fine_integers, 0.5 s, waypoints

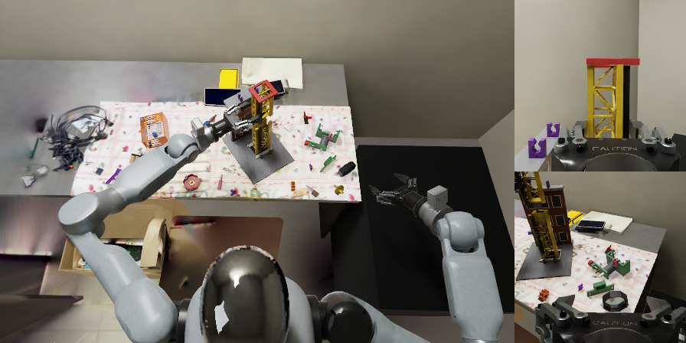R 417 -435 246, 75 34 -57, 40 -92 -2, 101. L 667 -35 310, 52 -85 1, -85 -52 0, 56. Camera -1 -19 1221, 43 -1 -90, -2 -100 0
41712,-43511,24637,-25623,-5171,-13318,10100,66738,-3508,31035,15913,-8969,16062,5585

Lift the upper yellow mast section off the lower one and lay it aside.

41712,-43511,24637,-25623,-5171,-13318,10100,61725,3541,32913,17761,-10522,14563,1416
